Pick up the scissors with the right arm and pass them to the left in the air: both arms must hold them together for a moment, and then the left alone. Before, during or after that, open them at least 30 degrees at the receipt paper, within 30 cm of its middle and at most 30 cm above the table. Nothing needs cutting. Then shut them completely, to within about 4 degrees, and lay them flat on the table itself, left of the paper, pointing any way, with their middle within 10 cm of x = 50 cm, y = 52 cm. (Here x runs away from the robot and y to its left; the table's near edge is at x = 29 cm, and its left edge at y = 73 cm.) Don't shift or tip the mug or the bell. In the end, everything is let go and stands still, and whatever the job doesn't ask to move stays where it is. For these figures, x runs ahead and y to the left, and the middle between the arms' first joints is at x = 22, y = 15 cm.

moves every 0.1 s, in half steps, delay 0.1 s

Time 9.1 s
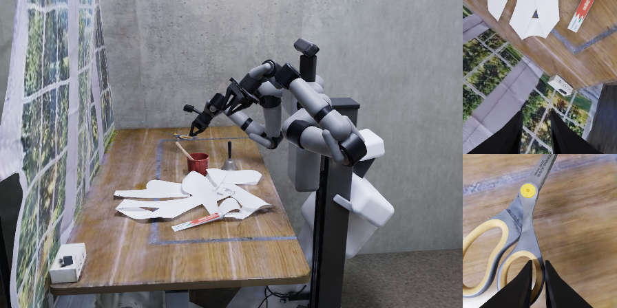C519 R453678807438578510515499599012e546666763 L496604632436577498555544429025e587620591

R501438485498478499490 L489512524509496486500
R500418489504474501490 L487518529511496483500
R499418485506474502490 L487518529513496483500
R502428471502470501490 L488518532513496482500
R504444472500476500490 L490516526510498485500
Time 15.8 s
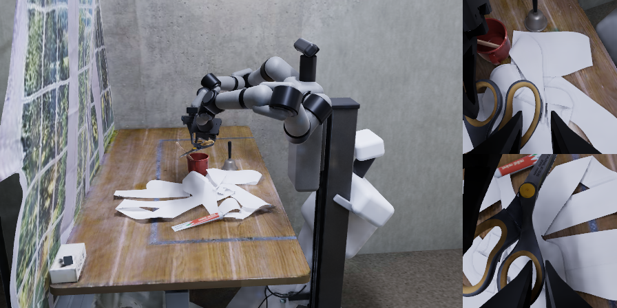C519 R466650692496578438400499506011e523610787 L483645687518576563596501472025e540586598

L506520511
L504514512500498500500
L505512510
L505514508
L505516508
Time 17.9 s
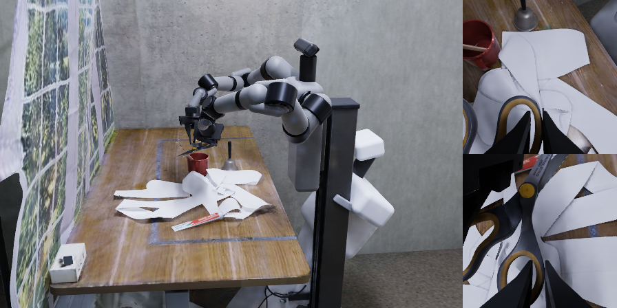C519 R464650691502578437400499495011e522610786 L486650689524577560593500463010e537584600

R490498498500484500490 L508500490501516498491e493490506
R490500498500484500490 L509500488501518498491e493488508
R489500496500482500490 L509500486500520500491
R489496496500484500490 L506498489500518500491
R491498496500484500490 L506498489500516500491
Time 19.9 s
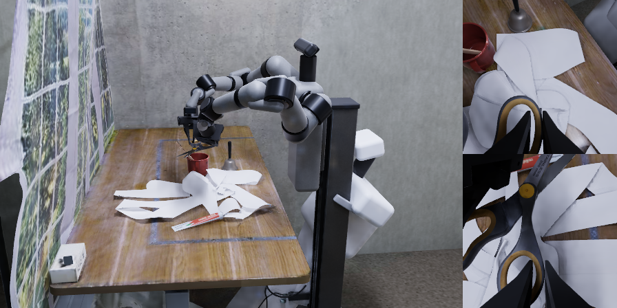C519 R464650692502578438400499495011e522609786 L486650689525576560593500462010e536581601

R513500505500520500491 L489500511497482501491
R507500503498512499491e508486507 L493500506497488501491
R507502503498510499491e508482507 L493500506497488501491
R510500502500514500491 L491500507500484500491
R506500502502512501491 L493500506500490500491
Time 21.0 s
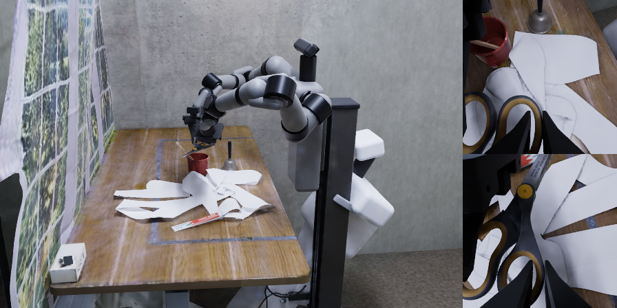C519 R466650692492578438401499511011e524608788 L484650692515576563597500477010e536580602

hold
hold
R503500499500500500517
R503500499500500500517
R503500499500498500514
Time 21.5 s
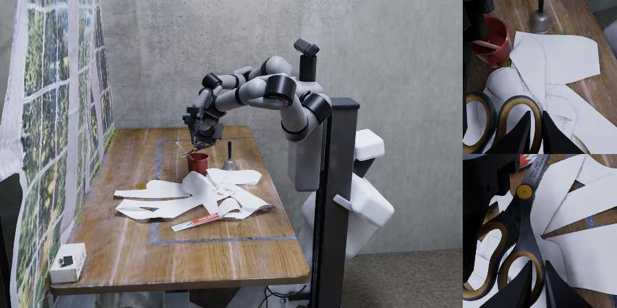C519 R467650692492578438401499511018e524608788 L484650692514576563598500478010e536579602

R496504505
R496504505
R497502503
hold
R500492511
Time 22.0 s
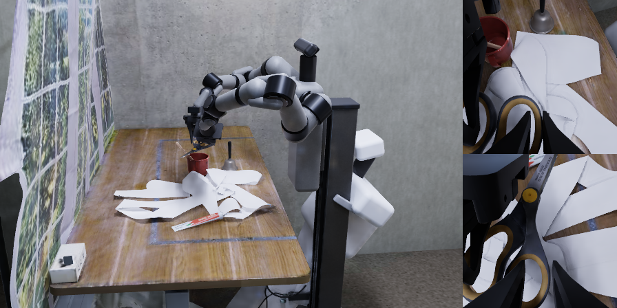C519 R467650692492578438401499511025e524607788 L483650692514576563598500478010e536579602

R501480520
R502464535
R507454539
R505446549e543420523 L504500491500502500491
R505446553e550410521 L508504484500506500491
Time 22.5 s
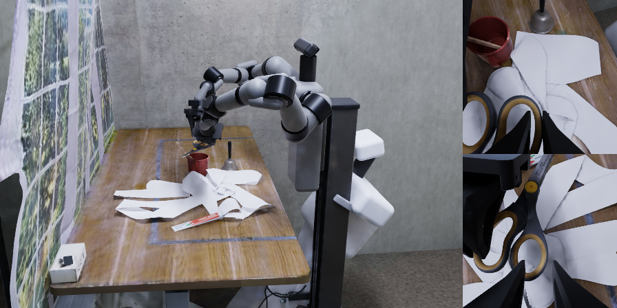C519 R468643698493577437401499511025e528601791 L484650692515576563597500478010e537580602

R502446556 L512504481502506501491
R501470537 L524510464502512501491
R498488516 L535516447502518501491
L525512462503512499491e532536467
L524508464504512501491e535540470
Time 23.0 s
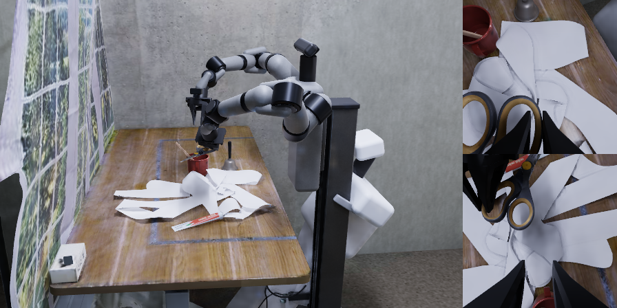C519 R469636706492578438401499511025e536588794 L487653683519577561595501469010e542584596

Re504482495 L532514450502516501491
Re505480493 L535518436503518499491
R498496499 L539516442504520500491
R496496499 L539518442504520500491
L537518441504518500491
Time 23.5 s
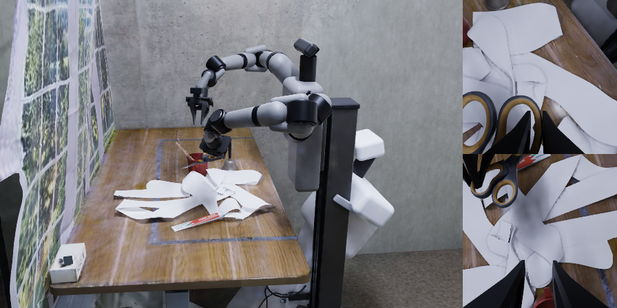C519 R469635706493578438401499510025e537586794 L494656669528577558589501455010e552594589

L537518441504520500491
Re507480494 L537516441504520501491
Re507480494 L534518440504518501491
R496494500 L534518440504518501491
R496494499 L534520438504518501491
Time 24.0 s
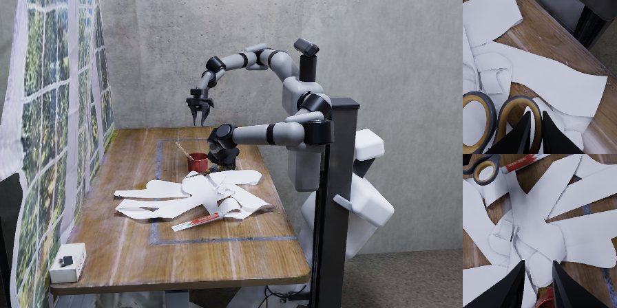C519 R469636706493578438401500511025e537584793 L503661654538576553580502440010e563606585

L534520438503518499491
R503504499 L534520438503518499491
L528524444504522500491
Re505484493 L516518470504514500491
Re505484493 L498498489499506502491
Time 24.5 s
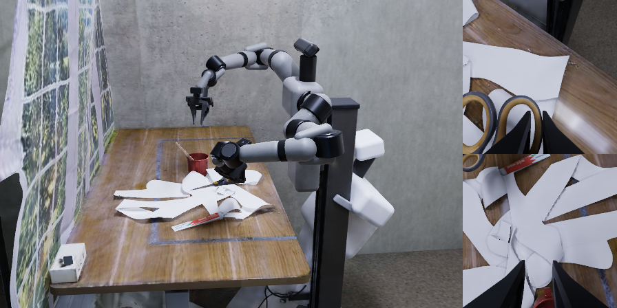C519 R469635706493578438401499511025e537583793 L512668639548574548569501428010e570614585

R497496501 L485480501499502508491
R496494499 L499494504
L503498503
R502504501 L502498505
L499496504
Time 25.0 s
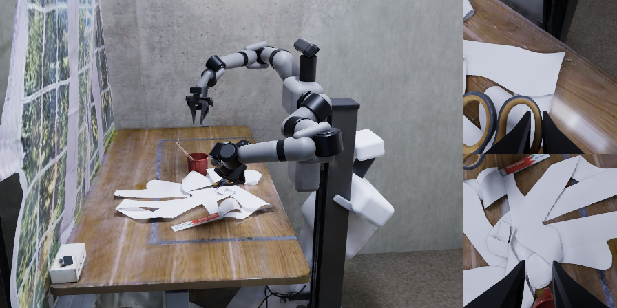C519 R469635706492578438401499511025e538582792 L511667638548574547569502427010e569613584

hold
hold
hold
hold
hold
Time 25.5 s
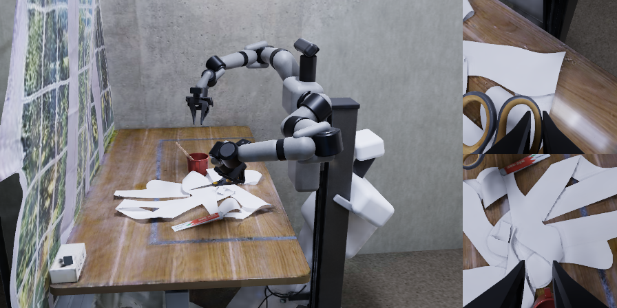C519 R469635706493578438401499511025e538581792 L511666638547575546568502427010e569612584

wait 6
R499498502 L500504496500496500491
L496508494500492500491
Re506486496 L498508495501492498491
Re504486495 L499504497501494498491
R498494499
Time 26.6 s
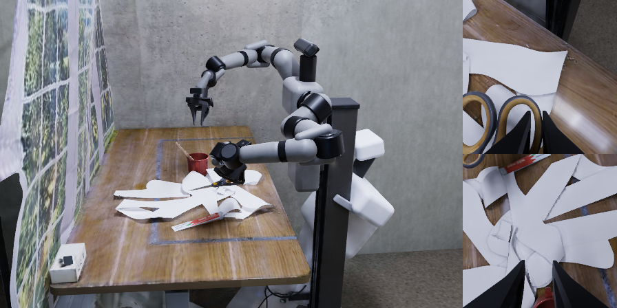C519 R469636706493578438401500511025e538580792 L510667638546575548570504428010e570614584

R500494496 L501504498
L501504496
R503502499 L501504496
L501504498
hold
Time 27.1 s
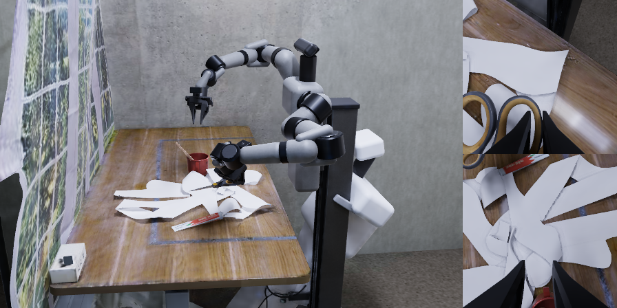C519 R468635706492578438401499511025e539580792 L511667638545575548570503429010e571615585

hold
hold
hold
hold
hold
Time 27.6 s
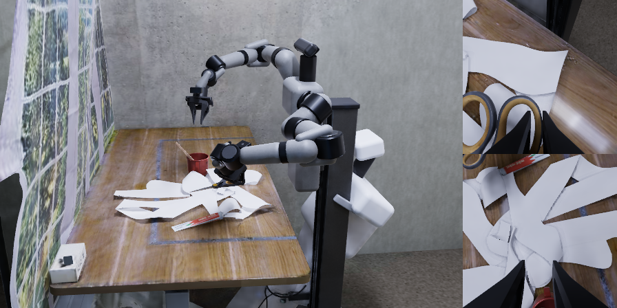C519 R469635706492578438401499511025e539580791 L511667637545575548571503429010e571615585

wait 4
R501500503 L500500496500496500491
L496504494500492500491
L500506496500494500491
L503504499
Re504490495
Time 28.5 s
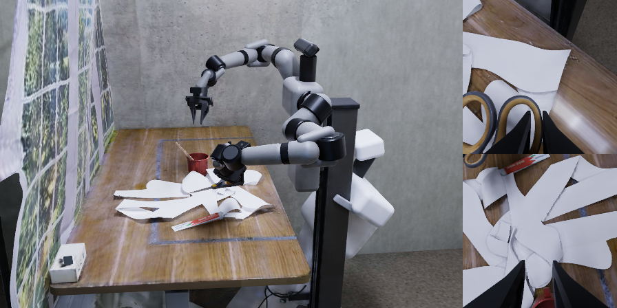C519 R469635706492578438401499510025e539580791 L510667637543575550573503432010e572616585

Re504490495
R496494500
R497494497
hold
hold
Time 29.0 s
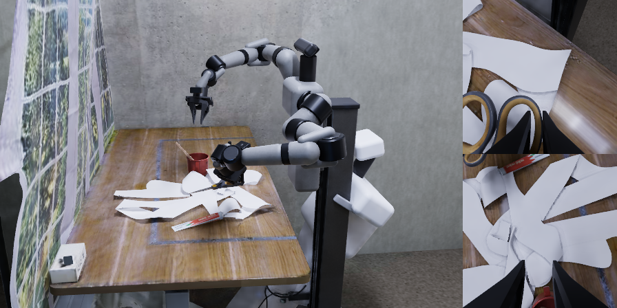C519 R469635706492578438401499511025e539578791 L510667637543575550573503432010e572616585

hold
hold
hold
hold
hold
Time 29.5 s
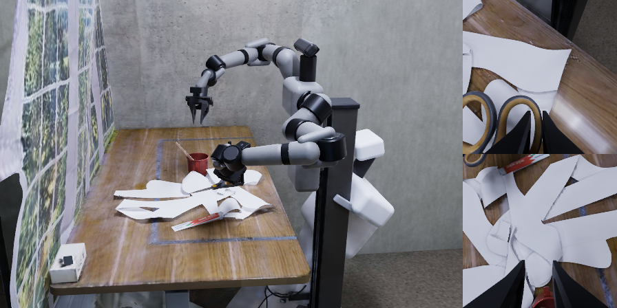C519 R469635706492578438401499511025e539578791 L510667637543575550573503432010e572616585

hold
L496510488500496500491
L491518473500492500491
L481530454500488500491
L479540443502486501491
L483532455500490500491
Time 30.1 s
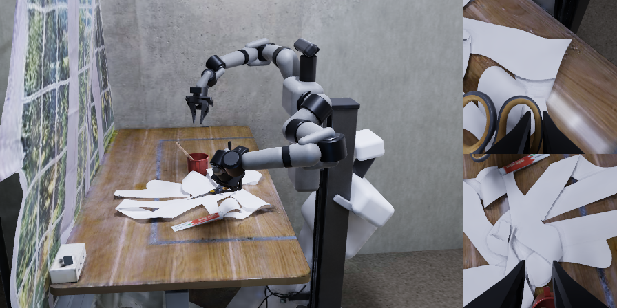C519 R469635706492578438401499511025e539578791 L507671631540575553577503437010e572617585

L489532457500490500491
L489538451501488503491
L489546440499484502491
L504550446500484500491
L510548450500486500491
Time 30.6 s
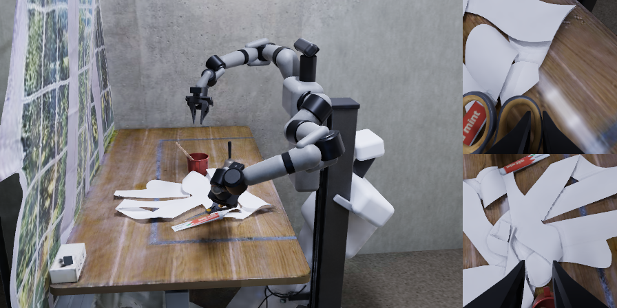C519 R469635706492578438401499511025e539578791 L504681618533575557584504446010e570615585

L511546453502486501491e497496497
L510532469502492501491e493488497
L507516477499496504491
L498504478499496508491
L509516478500492504491
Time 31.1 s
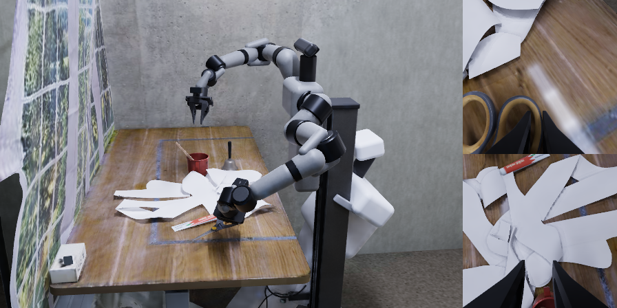C519 R469635706492578438401499511025e539578791 L507690610528575560589504454010e571617585

L515518482
L516516487500496500491
L513514488e516518504
L509512488
L504506489499496502491
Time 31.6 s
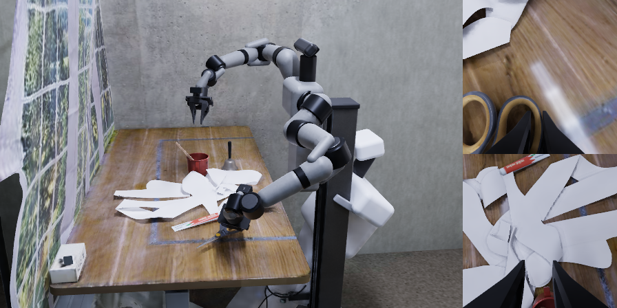C519 R469635706492578438401499511025e539578791 L511694607525575561591504458010e575621585

L497500486e509510504
L502504490e506504502
L510510495
L503504497
hold
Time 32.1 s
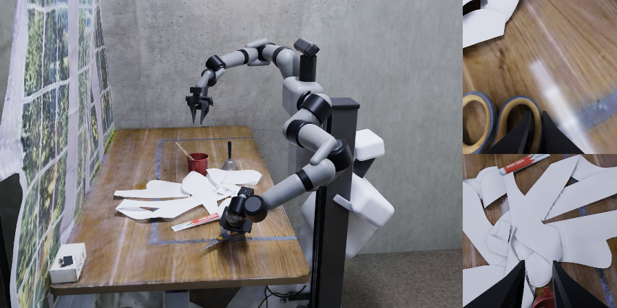C519 R469635706492578438401499511025e539578791 L511695605524575561591504460010e576623586

hold
hold
hold
hold
hold
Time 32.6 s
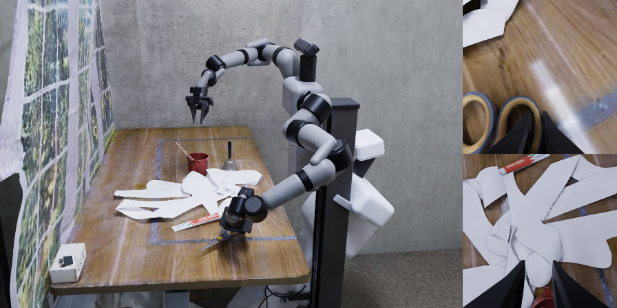C519 R469635706492578438401499511025e539578791 L511695605523576561591505460010e576623586

hold
L500506500
L500510500
L499508497
L493502495
